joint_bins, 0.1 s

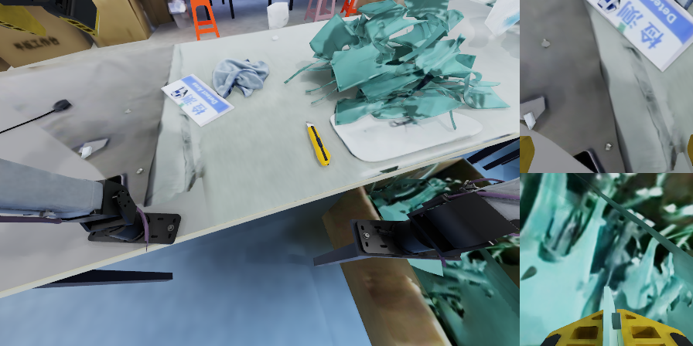R joints -68 154 48 57 6 -29, 135 -687 -200, 15 -64 -75, -68 -62 39, 4. L joints 13 76 97 -84 5 12, 266 359 305, 46 2 -89, 1 -100 -2, 94. Camera -87 1 415, 52 4 -85, 4 -100 -2

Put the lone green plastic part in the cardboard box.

128 140 136 132 127 127 0 128 128 128 128 128 128 255
